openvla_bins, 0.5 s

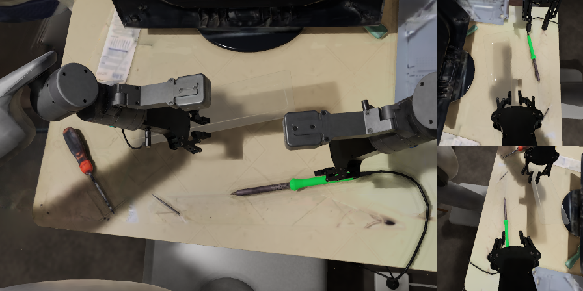R 160 17 712, -38 25 89, -13 -97 22, 39. L -29 -30 789, 69 14 71, 5 97 -24, 19. Camera 844, -19 -21 -96

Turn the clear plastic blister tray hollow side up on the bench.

154 147 178 130 167 113 124 142 134 173 125 70 126 22
